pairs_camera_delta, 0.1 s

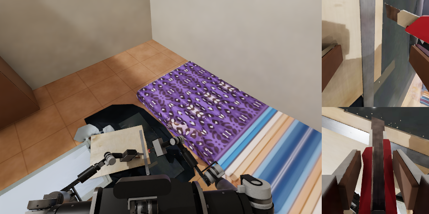R -91 386 1319, -63 43 65, 34 90 -26, 27. L -179 432 1319, 78 20 60, 58 -62 -54, 58. Camera 1352, -2 -62 -79

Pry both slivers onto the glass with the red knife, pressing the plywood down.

R: position x=-1 y=-6 z=+4 rotation rx=+0.1 ry=-0.1 rz=+0.0 grip=-27 | L: position x=-1 y=+2 z=+1 rotation rx=-0.1 ry=-0.1 rz=+0.4 grip=+2
